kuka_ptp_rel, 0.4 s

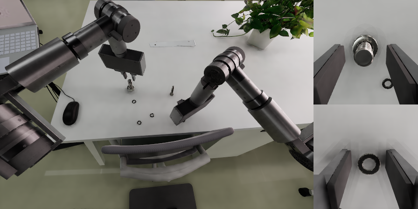R joints 145 -96 -129 -64 29 105 11, 466 -67 13, 9 5 -99, 49 -87 0, 28. L joints -141 -96 144 -60 -31 87 -29, 648 151 85, 19 -8 -98, -35 -94 1, 32. Camera 207 97 560, 52 -9 -85, -10 -99 5

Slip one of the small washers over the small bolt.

R: PTP_REL {A1 -0.42, A2 0.44, A3 -0.01, A4 -0.76, A5 0.22, A6 -0.48, A7 -0.53}
R: GRIP(14.0)
L: GRIP(31.6)
